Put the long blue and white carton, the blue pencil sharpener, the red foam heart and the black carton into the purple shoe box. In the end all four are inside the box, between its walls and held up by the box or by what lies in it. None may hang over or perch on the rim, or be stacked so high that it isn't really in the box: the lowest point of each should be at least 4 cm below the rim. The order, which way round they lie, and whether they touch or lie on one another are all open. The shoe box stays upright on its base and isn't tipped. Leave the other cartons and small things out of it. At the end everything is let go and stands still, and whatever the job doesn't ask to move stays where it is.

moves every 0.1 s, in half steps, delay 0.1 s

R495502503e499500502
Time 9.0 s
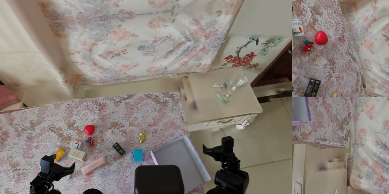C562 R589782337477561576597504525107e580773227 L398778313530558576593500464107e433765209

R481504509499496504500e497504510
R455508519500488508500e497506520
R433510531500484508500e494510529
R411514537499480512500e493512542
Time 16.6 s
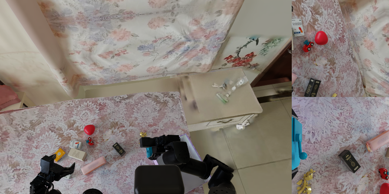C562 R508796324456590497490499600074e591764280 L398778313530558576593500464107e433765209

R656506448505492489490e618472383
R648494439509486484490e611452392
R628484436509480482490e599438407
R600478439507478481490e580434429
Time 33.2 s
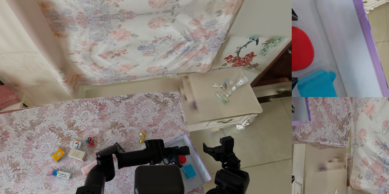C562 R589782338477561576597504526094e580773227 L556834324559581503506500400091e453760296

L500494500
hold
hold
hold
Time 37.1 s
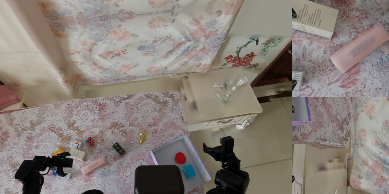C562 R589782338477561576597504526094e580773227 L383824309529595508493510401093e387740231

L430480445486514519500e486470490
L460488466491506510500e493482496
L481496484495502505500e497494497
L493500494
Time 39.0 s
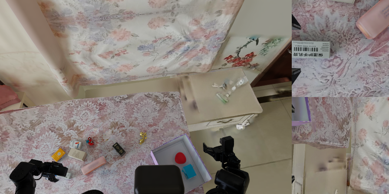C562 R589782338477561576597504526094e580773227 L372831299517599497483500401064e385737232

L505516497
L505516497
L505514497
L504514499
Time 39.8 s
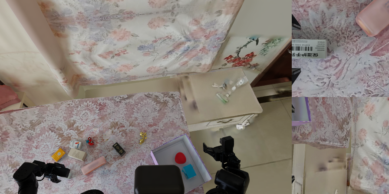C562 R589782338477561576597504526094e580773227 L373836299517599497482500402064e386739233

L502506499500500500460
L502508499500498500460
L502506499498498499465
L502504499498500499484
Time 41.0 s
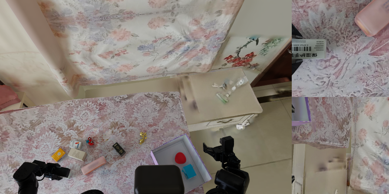C562 R589782338477561576597504526094e580773227 L373835299517599497482500402031e386739232

hold
L505486504501498496490e499498496
L520448512500494492490e498490485
L533404517500494485490e497480472
L544370514499498483490e495472465
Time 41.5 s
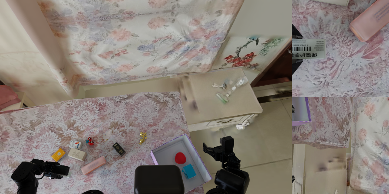C562 R589782338477561576597504526094e580773227 L376827300521598496484500401031e386737231

L545360504499502483490e496468463
L541376495497506487490e496472468
L524420488496506493490e498480479
L510468493e499490489
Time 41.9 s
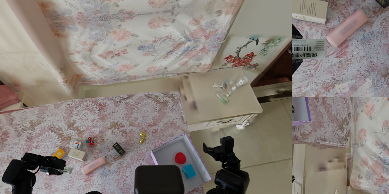C562 R589782338477561576597504526094e580773227 L385802301532594494482499402031e385732225

L501494496
hold
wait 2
L502502501e502502499
L510508503501498496490e504508499
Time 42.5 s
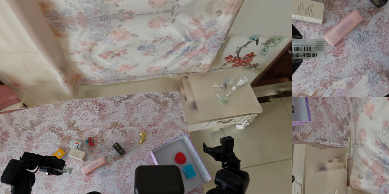C562 R589782338477561576597504526094e580773227 L386799300533594493482499402031e385732224

L523514506502498494490e508516502
L539522511501498490490e509524505
L553526517499498487490e512532510
L566528523500498484490e517540515
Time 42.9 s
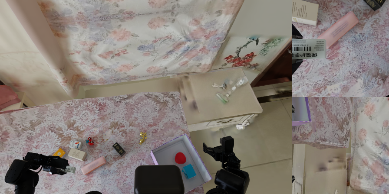C562 R589782338477561576597504526094e580773227 L391803302538592493483500401031e386735225

L581530531501500482490e519546520
L596530537500500479490e522550527
L610526545500502477490e526554534
L623522551503506476490e530556542
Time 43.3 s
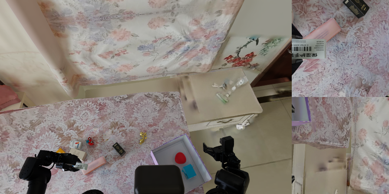C562 R589782338477561576597504526094e580773227 L408809308549587493484501401031e390744229

L638514555503508476490e532556550
L650504558503512476490e535554560
L662494560503516476490e538552571
L668482559502520478490e542546580
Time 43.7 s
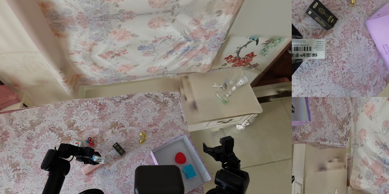C562 R589782338477561576597504526094e580773227 L436812318563577490479504402031e397755240

L674470555503524480490e544540587
L676458547505528483490e547532594
L675450536506530487490e547522598
L669444526508532492490e548512603
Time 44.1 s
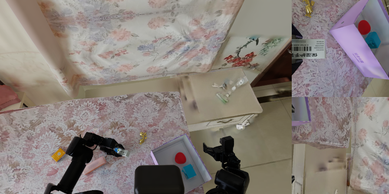C562 R589782338477561576597504526094e580773227 L470806327570569479464508407031e406762257

L662442514510534494490e550500603
L651444503511536499490e550490605
L635446492511536505490e550480603
L619452483512536510490e549470599
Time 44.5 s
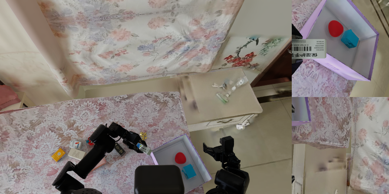C562 R589782338477561576597504526094e580773227 L501796329565569467444514418031e415762277

L602460476515536513490e547462594
L585470472516534517490e544456587
L568478471516530519490e542452580
L551488475517528521490e538448571
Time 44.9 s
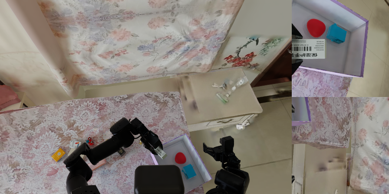C562 R589782338477561576597504526094e580773227 L520789324549577460425513435031e424755294

L535494479517526521490e536446564
L524500482517522521490e533448555
L514504487517518521490e529450545
L505506491515516521490e525454538
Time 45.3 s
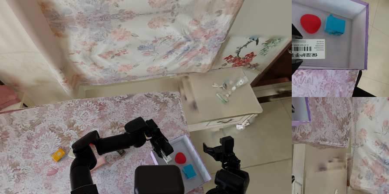C562 R589782338477561576597504526094e580773227 L526789319530588462414507449031e431745306

L499506496514512518490e521460531
L496506499511510513490e516468523
L498506501509508511490e512476516
L498504501507504506490e507484510
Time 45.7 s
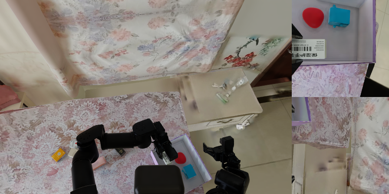C562 R589782338477561576597504526094e580773227 L526790318517593468410501456031e434738312

Le503492505
hold
hold
hold
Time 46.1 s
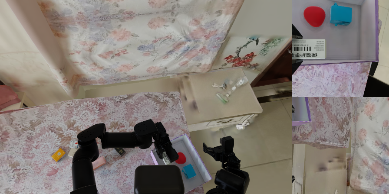C562 R589782338477561576597504526094e580773227 L526791318515594469410500457031e436737313

hold
L508524502501498502490e511508499
L523588508505496504490e533528493
L533662507512496508490e557550481
L524700494515500513490e570560472
L513682483515504513490e567556469
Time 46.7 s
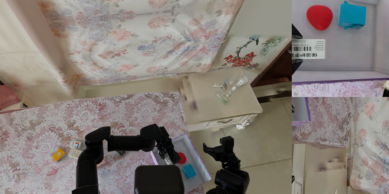C562 R589782338477561576597504526094e580773227 L531812322513597478411502455031e442742311

L502622484512506510490e546538476
L501552488505504505490e522518487
L502512494
hold
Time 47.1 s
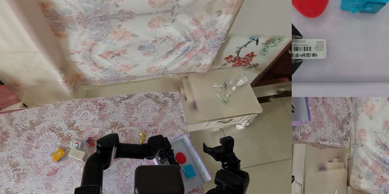C562 R589782338477561576597504526094e580773227 L532833320508599485410500457031e450749307

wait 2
L502504499
L502506499
L502508499
L501508498
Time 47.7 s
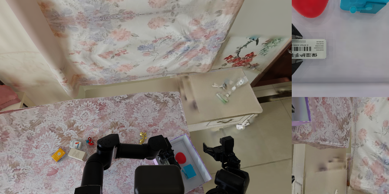C562 R589782338477561576597504526094e580773227 L532833320507599485410500457031e451749307

L501508498
L502508501
L502508499
L502508499e503512490
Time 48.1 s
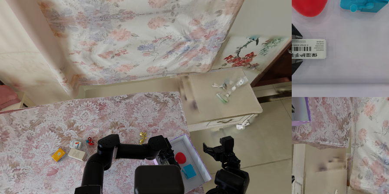C562 R589782338477561576597504526094e580773227 L532834319507599485410500457031e451750306

L501506498498500499521e501514490
L501506498498498499521
L500500500500500500516
L499494502
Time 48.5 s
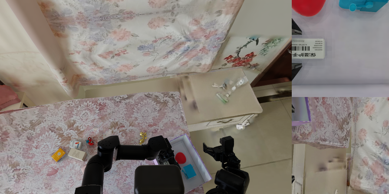C562 R589782338477561576597504526094e580773227 L532835319507598484410500457049e451751305

L499494502
L499496504
hold
hold
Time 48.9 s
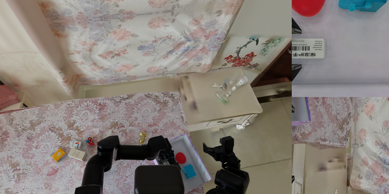C562 R589782338477561576597504526094e580773227 L533835319507598484410500457051e451751305

hold
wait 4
L501450513492496498500e489484511
L494332538477494492500e459450536
L486232558475498485500e436416553
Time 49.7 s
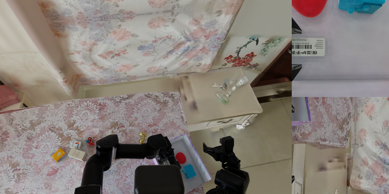C562 R589782338477561576597504526094e580773227 L531826319507597477410497456051e449749307

L484258556488504482500e445422543
L494382528501504490500e474462518
L499474504
L499502496
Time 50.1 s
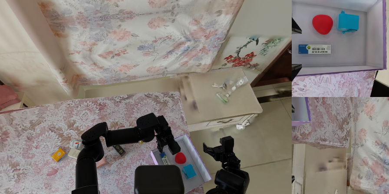C562 R589782338477561576597504526094e580773227 L529791327515594470410500457051e440737313

hold
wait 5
L492506506498498499500e494502498
L468520524497494497500e475508491
L433540546493488496500e453516481
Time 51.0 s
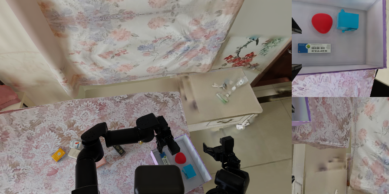C562 R589782338477561576597504526094e580773227 L528792327515594469410500457051e438738312

L396560560491482495500e434522469
L362574563489478495500e418522459
L333580555489476495500e410520450
L313580544491476495500e408514443
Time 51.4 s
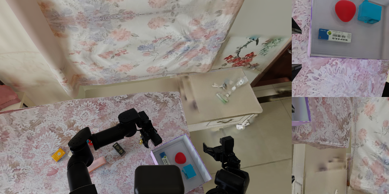C562 R589782338477561576597504526094e580773227 L505804339522591465415501448051e425741306

L304574524491476495500e413508440
L311562508492476498500e421502441
L331548497496480499500e434496446
L368532490498484499500e451494459
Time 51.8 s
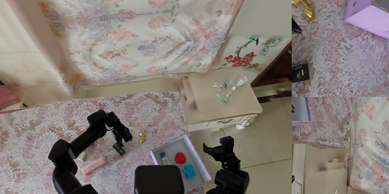C562 R589782338477561576597504526094e580773227 L467817343530589465423500436051e409743295

L419518492498490499500e472496475
L470506496e490498491
hold
hold
